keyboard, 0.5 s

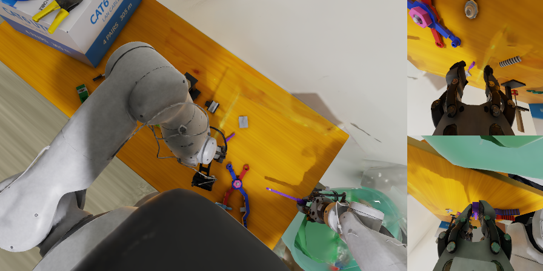R 334 949 13, -20 95 24, -35 16 -92, 14. L 40 958 185, 25 96 11, -92 20 33, 38. Camera 1039, 0 97 25, 100 0 0

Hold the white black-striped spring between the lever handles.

R> x14 L> a36 f14 w22 i6 e19 j1
